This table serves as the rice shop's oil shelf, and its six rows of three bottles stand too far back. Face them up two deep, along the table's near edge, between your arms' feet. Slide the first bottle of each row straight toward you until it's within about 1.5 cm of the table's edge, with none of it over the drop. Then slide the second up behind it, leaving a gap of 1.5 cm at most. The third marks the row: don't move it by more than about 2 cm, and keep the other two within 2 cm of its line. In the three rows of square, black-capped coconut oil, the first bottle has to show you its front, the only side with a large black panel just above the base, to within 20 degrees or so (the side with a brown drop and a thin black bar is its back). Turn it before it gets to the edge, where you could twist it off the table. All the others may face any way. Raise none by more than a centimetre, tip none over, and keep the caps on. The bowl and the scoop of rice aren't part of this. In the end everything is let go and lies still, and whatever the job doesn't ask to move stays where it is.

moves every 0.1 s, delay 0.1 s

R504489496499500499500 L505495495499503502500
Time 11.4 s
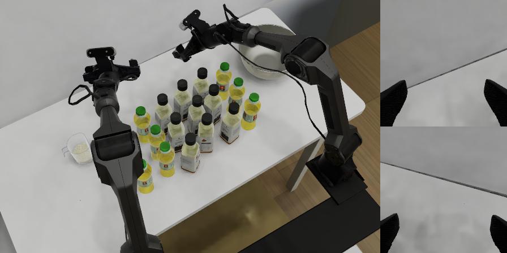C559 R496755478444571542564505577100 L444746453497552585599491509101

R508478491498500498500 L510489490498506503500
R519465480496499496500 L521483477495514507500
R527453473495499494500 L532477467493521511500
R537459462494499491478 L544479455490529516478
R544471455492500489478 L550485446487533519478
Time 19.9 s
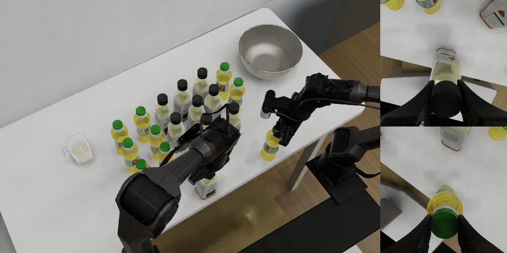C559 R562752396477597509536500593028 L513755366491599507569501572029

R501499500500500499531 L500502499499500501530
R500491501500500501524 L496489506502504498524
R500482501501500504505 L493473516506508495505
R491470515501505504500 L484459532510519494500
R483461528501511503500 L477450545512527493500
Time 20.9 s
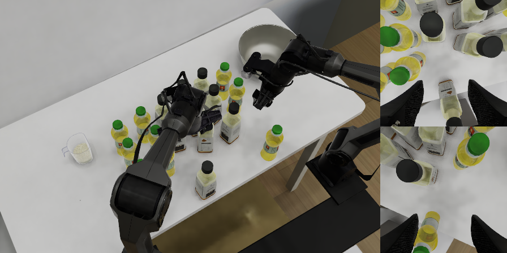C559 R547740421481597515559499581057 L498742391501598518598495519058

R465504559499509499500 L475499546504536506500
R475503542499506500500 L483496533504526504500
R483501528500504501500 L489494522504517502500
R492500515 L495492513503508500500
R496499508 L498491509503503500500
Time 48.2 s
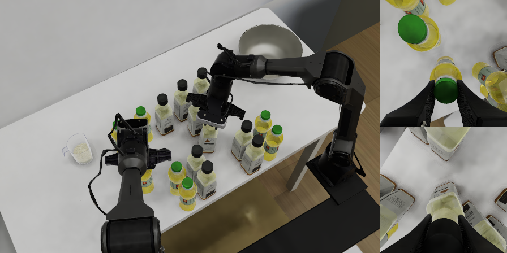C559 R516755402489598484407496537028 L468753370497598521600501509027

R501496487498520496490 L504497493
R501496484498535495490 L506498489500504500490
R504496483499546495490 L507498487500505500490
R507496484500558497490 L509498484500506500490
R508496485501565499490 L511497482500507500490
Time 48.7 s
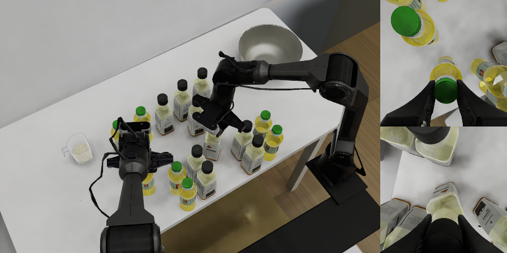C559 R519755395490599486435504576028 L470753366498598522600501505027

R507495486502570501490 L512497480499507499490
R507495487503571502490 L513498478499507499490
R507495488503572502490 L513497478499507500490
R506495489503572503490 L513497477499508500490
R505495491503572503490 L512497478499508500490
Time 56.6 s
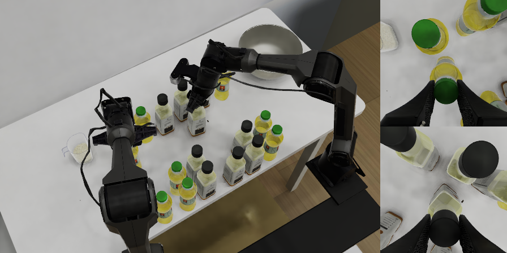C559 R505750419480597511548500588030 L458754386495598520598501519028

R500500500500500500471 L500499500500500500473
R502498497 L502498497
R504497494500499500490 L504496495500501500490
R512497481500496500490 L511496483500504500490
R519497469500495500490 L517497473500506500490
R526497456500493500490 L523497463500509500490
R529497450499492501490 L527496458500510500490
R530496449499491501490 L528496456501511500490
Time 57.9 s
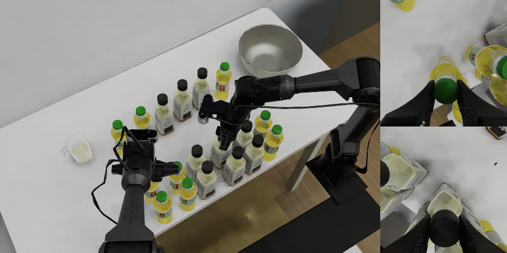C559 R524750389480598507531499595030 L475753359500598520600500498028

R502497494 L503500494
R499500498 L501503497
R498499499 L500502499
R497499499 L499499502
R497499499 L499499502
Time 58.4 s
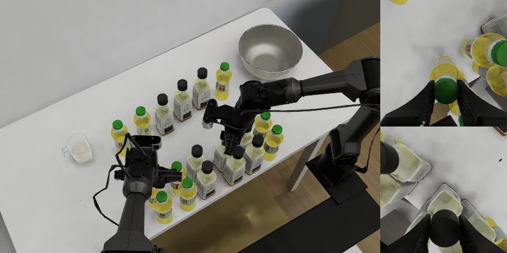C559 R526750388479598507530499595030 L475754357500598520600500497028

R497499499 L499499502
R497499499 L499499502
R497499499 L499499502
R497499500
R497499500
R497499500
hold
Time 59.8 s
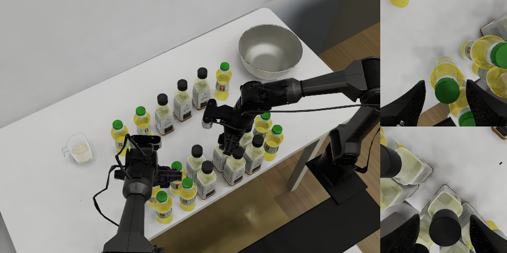C559 R524750388477597507530500595056 L475753358500597522600500497055

R504474502500500500500 L488461497507494500500
R509465504500500501500 L484456494506491500500
R520462513501499504500 L481462492504490500500
R529462521501499507500 L481471491503489500500
R535471527502499507500 L482483492502490500500
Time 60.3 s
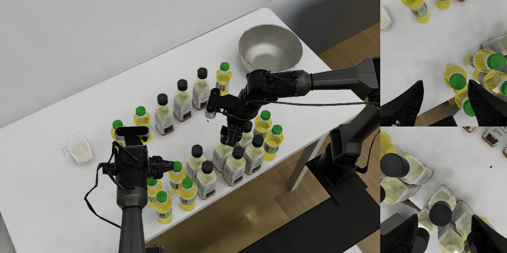C559 R526739390472596508530500595058 L469737359497594534600501508058

R538481528503499506500 L484490493501491500500
R532491521502499503500 L489495494500493500500
R524495514502499502500 L493497495500495499500
R515498506 L497498496
R509500501 L499499496
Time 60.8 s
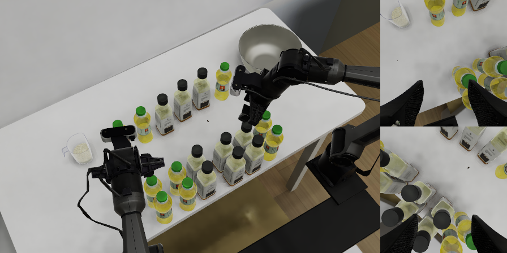C559 R537731400463592512530500595058 L464733357492593537598501519058

R505501499 L501500497
R504501499 L501500497
R504500499 L502501497
R503500499 L502501498
R503500499 L502500498
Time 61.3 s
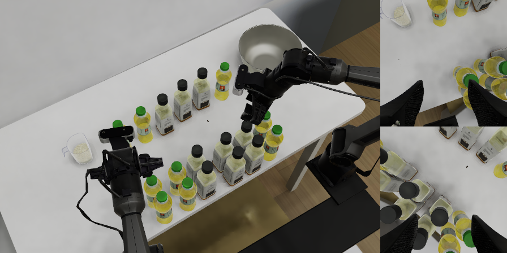C559 R538731400463592512530499596058 L463733357492593537598501520058

R503501500
R502501500
hold
hold
hold
hold
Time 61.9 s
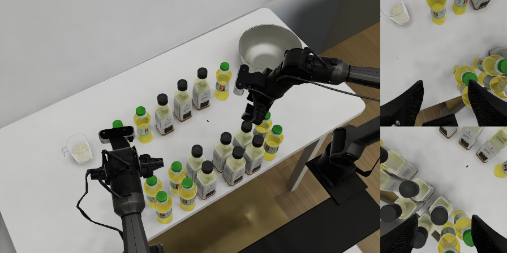C559 R538731400463592512529500596058 L464733356493593536598500520058

hold
hold
hold
hold
hold
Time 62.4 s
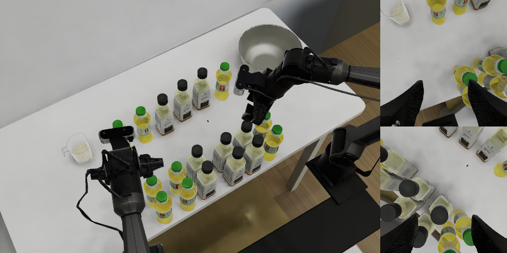C559 R538731400464592512529500596058 L464733356493593536598500520058

hold
hold
hold
hold
hold
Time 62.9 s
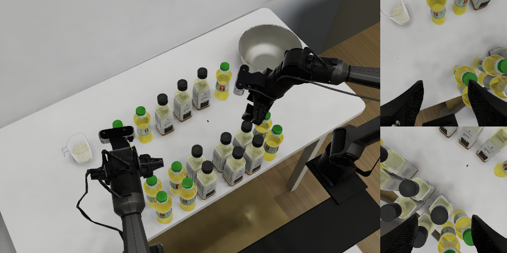C559 R538731400464592512529500596058 L464733356493593536598500520058

done
